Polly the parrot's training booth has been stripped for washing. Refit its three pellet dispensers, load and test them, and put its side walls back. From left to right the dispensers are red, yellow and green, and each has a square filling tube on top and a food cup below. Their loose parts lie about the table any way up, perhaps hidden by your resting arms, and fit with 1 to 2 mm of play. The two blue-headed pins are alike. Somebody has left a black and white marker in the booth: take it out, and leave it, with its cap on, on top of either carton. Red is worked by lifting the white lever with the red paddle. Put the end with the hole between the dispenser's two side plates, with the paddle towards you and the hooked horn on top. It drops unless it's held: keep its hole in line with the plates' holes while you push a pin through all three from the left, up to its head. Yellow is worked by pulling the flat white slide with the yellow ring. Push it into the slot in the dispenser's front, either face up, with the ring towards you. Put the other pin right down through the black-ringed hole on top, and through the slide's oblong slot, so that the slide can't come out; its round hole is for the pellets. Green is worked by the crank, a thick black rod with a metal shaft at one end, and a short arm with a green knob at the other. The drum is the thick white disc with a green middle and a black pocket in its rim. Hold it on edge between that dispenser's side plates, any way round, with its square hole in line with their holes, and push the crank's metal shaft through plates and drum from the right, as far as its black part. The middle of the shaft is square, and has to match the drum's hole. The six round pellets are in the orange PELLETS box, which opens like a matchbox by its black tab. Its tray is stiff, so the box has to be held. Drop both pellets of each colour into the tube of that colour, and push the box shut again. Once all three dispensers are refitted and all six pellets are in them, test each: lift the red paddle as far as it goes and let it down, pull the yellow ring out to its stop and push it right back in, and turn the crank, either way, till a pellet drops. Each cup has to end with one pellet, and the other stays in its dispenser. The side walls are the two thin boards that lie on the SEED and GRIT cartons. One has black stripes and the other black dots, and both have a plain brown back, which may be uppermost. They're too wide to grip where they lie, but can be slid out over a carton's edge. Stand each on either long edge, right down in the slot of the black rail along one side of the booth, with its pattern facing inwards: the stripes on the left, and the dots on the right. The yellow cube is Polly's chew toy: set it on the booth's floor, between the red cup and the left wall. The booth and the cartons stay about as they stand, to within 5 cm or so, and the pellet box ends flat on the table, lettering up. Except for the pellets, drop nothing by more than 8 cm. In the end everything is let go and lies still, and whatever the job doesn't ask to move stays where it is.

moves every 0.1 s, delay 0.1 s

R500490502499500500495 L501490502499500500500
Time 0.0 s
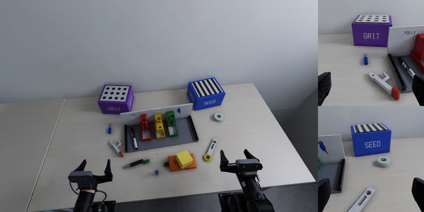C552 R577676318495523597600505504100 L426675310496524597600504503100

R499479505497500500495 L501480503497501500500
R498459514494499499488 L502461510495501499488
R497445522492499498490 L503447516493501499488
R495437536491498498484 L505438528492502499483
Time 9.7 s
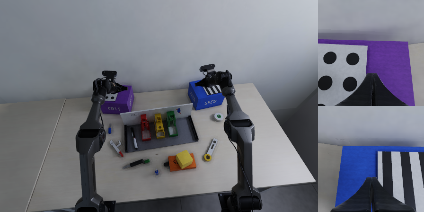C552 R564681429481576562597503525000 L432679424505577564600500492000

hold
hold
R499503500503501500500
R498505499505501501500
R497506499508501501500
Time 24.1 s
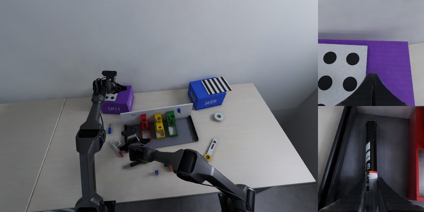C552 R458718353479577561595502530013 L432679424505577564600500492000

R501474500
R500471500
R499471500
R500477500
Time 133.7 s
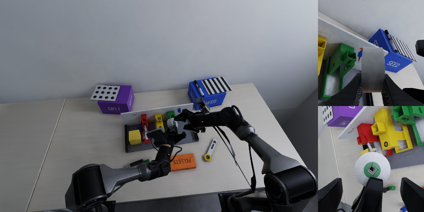C552 R519664347426560530559580485072 L510669348527528592579439495024

hold
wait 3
L493494505501501499490
L486488509
R496503498502495499500 L472476514501503498490
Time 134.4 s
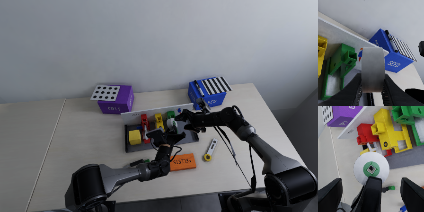C552 R520664347426560530559579485072 L508669349526527593580440495024

R491506495505491497500 L462468517501504498490
R481513491510482494496 L450465520502505501490
R473519488513476492500 L443466522502506504490
R466525485516470491494 L435473519502506509490
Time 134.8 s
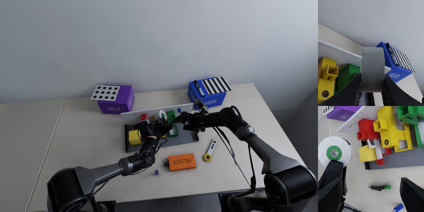C552 R516666345425562524564577502069 L491658355529525592578438493024

R464527484518467490500 L432480516501506512490
R462527484519466490494 L438489507500505514490
R462525484519466490500 L444495501498504514490
R462523486520465490495 L447500494497502514490
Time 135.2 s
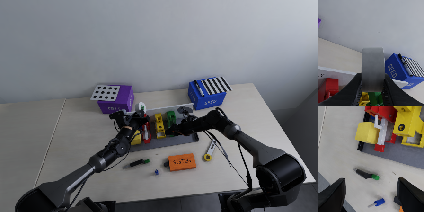C552 R505675337426567507563566541062 L468652359528528592585449490024

R463523487521465489500 L447503490496501514490
R463524487521465489495 L445506485494499515490
R463525487521466489500 L444509482493498515490
R463525487521466490494 L443513477492497516490
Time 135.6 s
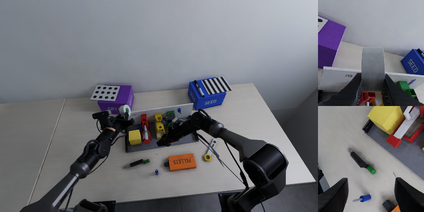C552 R495683332434574494546547575056 L450653355521538590593462495024

R463525487521466490500 L443515473491497517490
R463525487521466490495 L442519467488495517490
R463525488521466490500 L440521462486493517490
R464524488520467490495 L440523462483491516490
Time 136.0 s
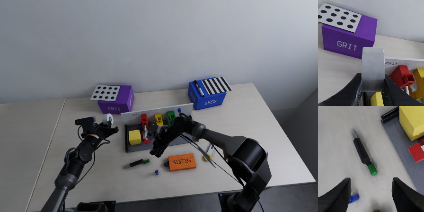C552 R484691326446583487515525596049 L430658345506551586598480505024

R466523489519469491500 L442523465481490515490
R472520490516474492500 L453519470483491512490
R477516491513479494500 L462513475485492510490
R484511494509485496500 L474505483490494506490
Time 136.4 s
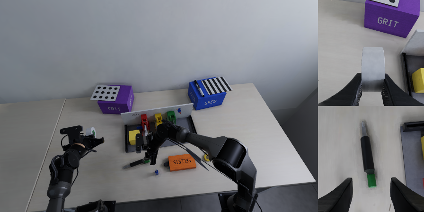C552 R476698323457590488486506599046 L413667334488567573598497519024

R488507496506490497500 L482501489494496504490
R492504498503495499500 L491498494498498502490
R493502498501497499500 L496496498
R494502499 L499495500
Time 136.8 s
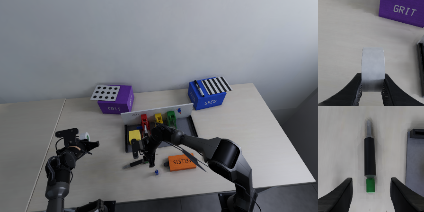C552 R474699322461591489479502598046 L409668331484571569597500522024

R494501498 L499496500
R495501498 L499495500
R495501498 L499496500
R495501499 L500496500
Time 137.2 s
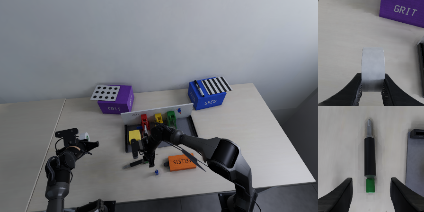C552 R474700322461591489478503598046 L408668331484571569597501522024

R495501499 L500495500
R495501498 L500495500
R495501498 L500496500
R495501499 L501496500
R495501499 L501495500
R495501499 L500495500
R490511498 L500496500
R486520497 L500496500
R484526497 L501496500
R484525498 L500496500
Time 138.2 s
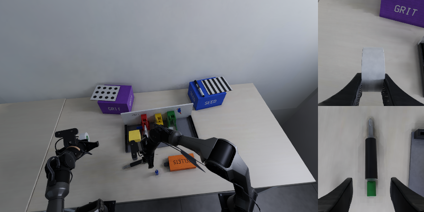C552 R472705321463592488477503597046 L408668331484571569597501522024

R485521499 L500496501
R486517498 L500496500
R487514498 L501496500
R488511499 L501496501
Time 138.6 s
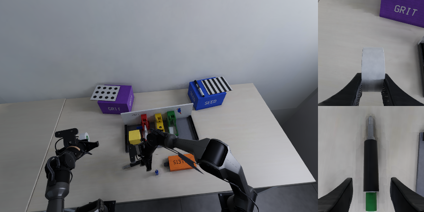C552 R470711321463592488477503597046 L408668331484571569597501522024

R489508499 L501496501
R489507499 L500496500
R489506499501500503500 L499496500
R490505499 L500496500
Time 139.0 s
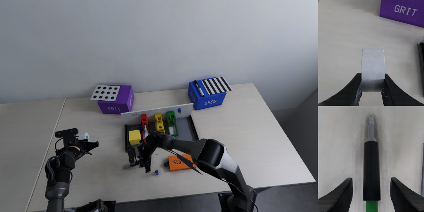C552 R468714320463592488477503597046 L408668331484571569597501522024

R491504500 L500496500
R492505499 L501496501
R493504499 L500496501
R493502499 L500496500
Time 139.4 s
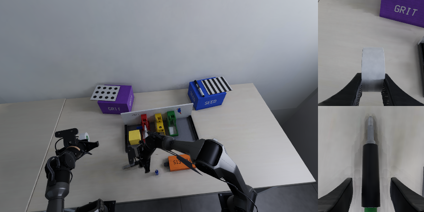C552 R467716321462592489476502597046 L408668331484571569597501522024

R494500499 L500496500
R494500499 L500496500
R494500499 L501496501
R494500499 L501496501
R494500499 L500496500
R494500499 L500496500
R495500500 L500496500
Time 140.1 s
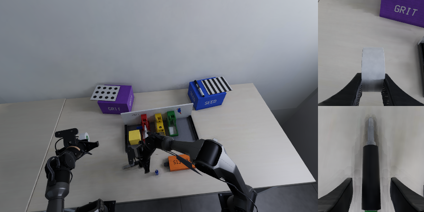C552 R467716320462592489476502597046 L408668331484571569597501522024

R497500500 L500496501
R498499501 L500496500
L501496500
L501496501
L500496501
L500496500
R499500500500500500460 L500496500
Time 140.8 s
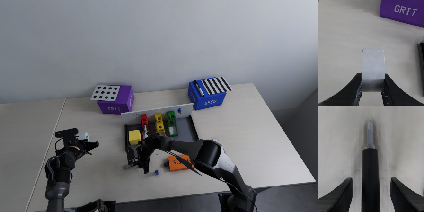C552 R466716320461591489477502597046 L408668331484571569597501522024

R500500500500500500460 L501496501
R500500500500500500469 L500496500
R500500499500500500481 L500496500
R500500500500500500481 L500496500
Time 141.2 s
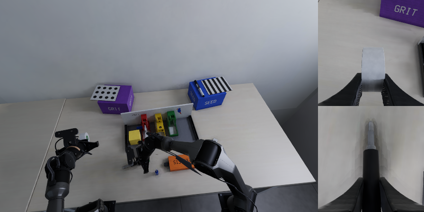C552 R466716320461591489477502597019 L408668331484571569597501522024

R500500500500500500481 L501496501
R500495499 L501496501
R500489499 L500496500
R500481499 L500496500
R501474499 L500496500
R502473500 L500496500
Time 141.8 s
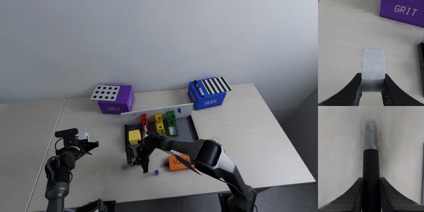C552 R465713320460591489477502597020 L408668331484571569597501522024

R502476500 L500496500
R502485500 L500496501
R502490501 L500496501
R502493501 L500496500
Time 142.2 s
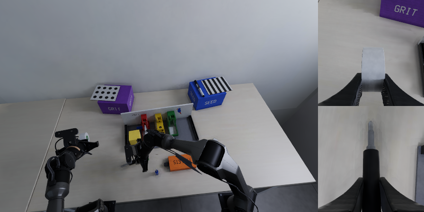C552 R465709320461591488476502597020 L408668331484571569597501522024

R502493501 L501496500
R502493501 L501496501
R501494501 L501496501
R501495501 L500496500
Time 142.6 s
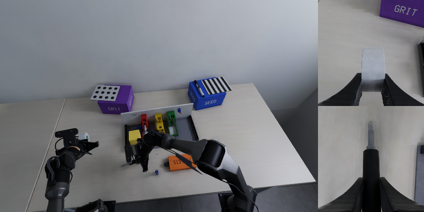C552 R465708320461591488476502597020 L408668331484571569597501522024

R501495501 L500496500
R501496500 L500496500
R501496500 L500496500
R501496500 L500496500
R501495500 L500496500
R501496500 L500496500
R501497500 L500496500
R501498500 L501496501
R501498500 L501496501
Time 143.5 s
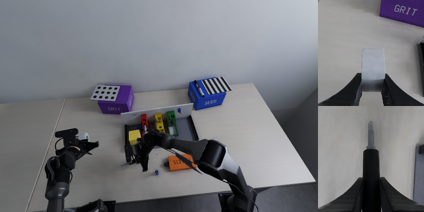C552 R466708320461591489476502597020 L408668331484571569597501522024

R501498500 L500496501
R501498500 L500496501
L500496501
L500496501
L500496501
L500496501
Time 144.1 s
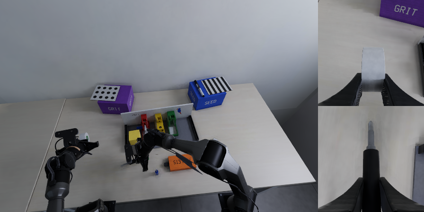C552 R466707320461591489476502597020 L408668331484571569597501522024

L500496501
R500491504501501502490 L500496501
R499481509503501504490 L500496501
R500462516506503508490 L500496501
R500448523508504510490 L499496501
R504434529511506513490 L509496506502503499490
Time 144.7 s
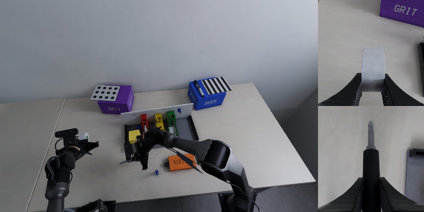C552 R465697323455589493477496597020 L408668331484571569597501522024

R506427531513507514490 L519497511504506498490
R510424529513507515490 L539497520509511495490
R512422529514507516490 L554498526513515492490
R516422526514507516490 L569500524514518489490
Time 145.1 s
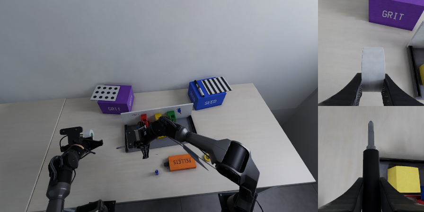C552 R467673331441580508486480597020 L419666336494564576599497511024

R518421524515507515490 L577501520514519488490
R522421520515507515490 L574498517513517489490
R524421517515508515490 L567495515511515490490
R531425520516510514490 L561493512509513490490
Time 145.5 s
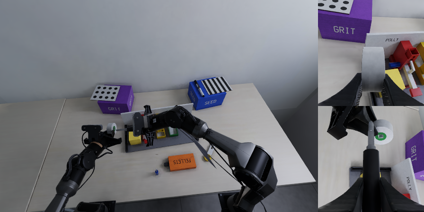C552 R474647337430567523496465593020 L444665343518552584598485488024

R537428525518512513490 L559493509508512491490
R543446542519517509490 L558494505507511491490
R546461556520521506490 L557493502507510491490
R550477566520523502490 L556493498507509491490
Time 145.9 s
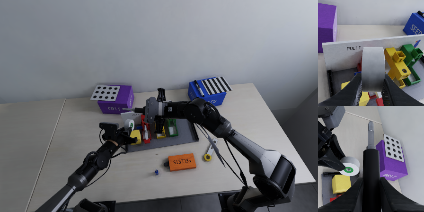C552 R486627347428552546515448584020 L463664345533544584594478474024

R552489569519523499490 L556494495507509492490
R556492566520522498490 L564495493507508494490
R559491564521522497490 L573496492506507494490
R562487559524520496490 L576505489506504498490
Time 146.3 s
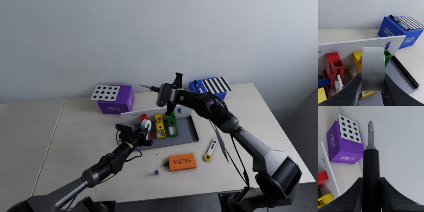C552 R503624369444541572533431565020 L485663342546535582588473462024

R564483554525518494490 L575514486505501501490
R560482545525514493490 L565531498505494505490
R556482537524511492490 L557544513504488508490
R549485529523506491490 L539557527504483511490
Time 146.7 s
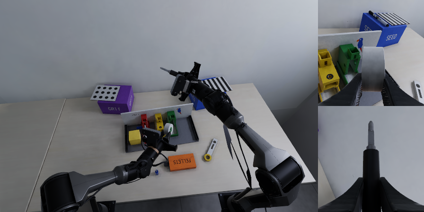C552 R524619386461522589536415537020 L509672342543534584590478463024

R544488523521503490490 L526564534504481513490
R537493516518500489490 L511564531504481512490
R533496511516497488490 L504561525504483512490
R533513503513490483490 L499545521504487509490
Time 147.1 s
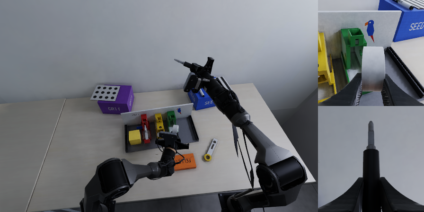C552 R538616394466507594527405516020 L515695352520536591598493482024

R534529496510483478490 L497531520503491507490
R529551484501478477490 L497515520502495504490
R523565474492476480490 L497505521502498502490
R515576472484477486490 L496500515
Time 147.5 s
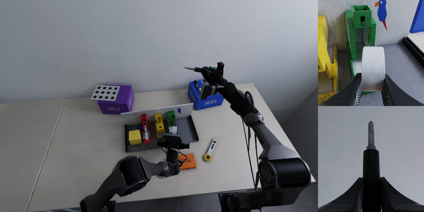C552 R550627391451510587500401512020 L515703358511536593599499489024

R510580473479480491490 L498499508
R504584486477485497490 L501500502
R501589497475489501490 L502501501
R497591505475493504490 L502501500
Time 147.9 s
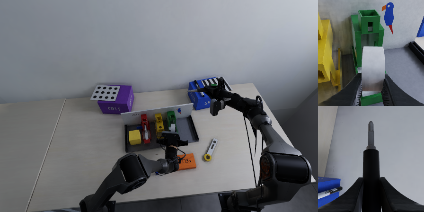C552 R552652386438532571487406531020 L513702360510535593599499490024

R495590507475495505490 L502501500
R493589503476497506490 L503501500
R490588499476497506490 L503501500
R488582494478497506490 L502501500
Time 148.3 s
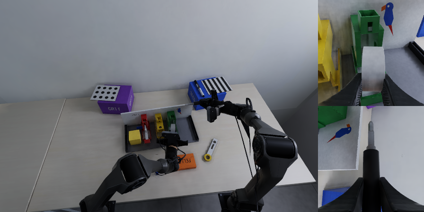C552 R552680388435548559488417554020 L514702360510535593599499490024

R486577490479496506490 L502501500
R485563488483497505490 L502501500
R485550487486497505490 L502501500
R481530489491498504490 L502501500
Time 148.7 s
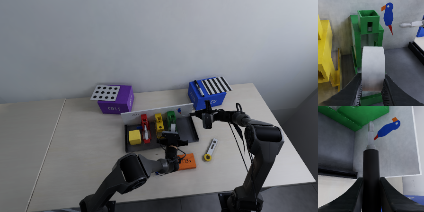C552 R548701385432556547488428568020 L514702360510535593599499490024

R479517492494499503490 L502501500
R484508494497500503490 L502501499
R491507496497501502490
R497507497497501502490
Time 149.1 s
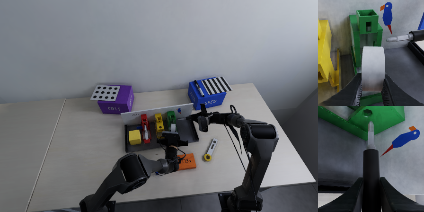C552 R543704384431557544487430570020 L514703360511535593599499489024

R499506497498501502490
R499506497498501502490
R499506497498501502490
R499506497497501502490
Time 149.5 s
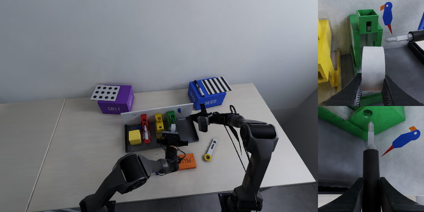C552 R543704384431557545487430570020 L514703360511535593599499489024

R499506497497501502490
R499506497497501502490
R499506497498501502490
R499506497498501502490
R499506497
R499506497497501502490
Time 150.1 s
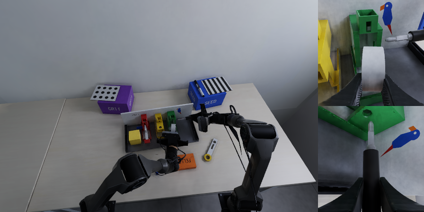C552 R543704384431557545488430570020 L514703360511535593599499489024

R499506496497501502490
R499505497
R499506497
R499505498
R499505497
R499505497
R499505497
R499505498
R499505498
R499504498
R499503498
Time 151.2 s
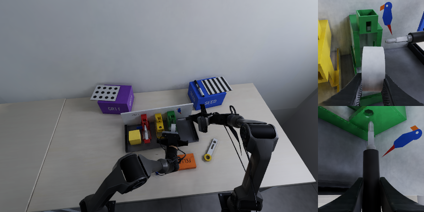C552 R543705383431557544488431571020 L514703360511535593599499489024

R499503498
R499503498
R499503498
R499503499
R499502499
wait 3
L500500502
L500500504499500501490
L500501506
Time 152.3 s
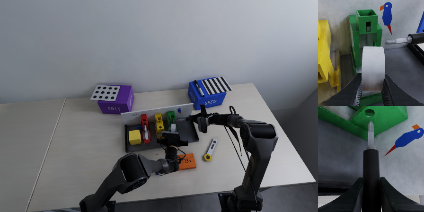C552 R543705383431557544489431572020 L514702360511535593599500489024

L499501507498500501490
L498501507
L498502507497500500490
L498501506
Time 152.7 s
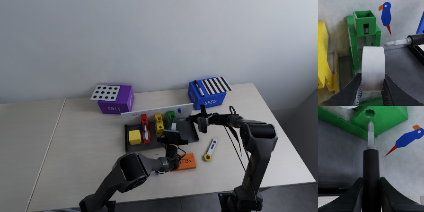C552 R543705383430557544489431572020 L515703362511536593599500488024

L498501507498500500490
L499500505
L499499503
L497500501
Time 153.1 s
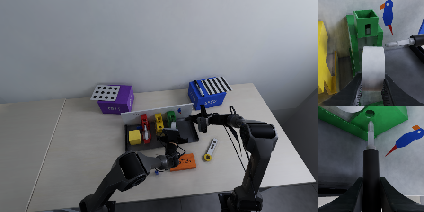C552 R543705383430557544489431572020 L514703363511538592599500488024

L495500501
L493500500
L491500500
L492500500
